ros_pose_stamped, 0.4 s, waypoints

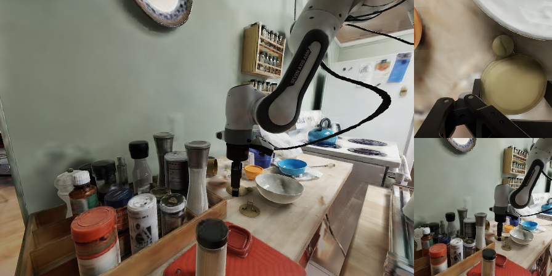R 446 272 4, -1 0 -100, -58 82 0, 75. Camera 132 689 293, 73 -65 -20, -66 -75 1
pose: {position: {x: 0.4458, y: 0.2719, z: 0.0044}, orientation: {x: 0.302, y: -0.953, z: 0.000, w: 0.005}}
gripper: {position: 0.0749}

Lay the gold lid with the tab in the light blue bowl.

pose: {position: {x: 0.4478, y: 0.2723, z: 0.0150}, orientation: {x: 0.299, y: -0.954, z: 0.000, w: 0.005}}
gripper: {position: 0.0355}
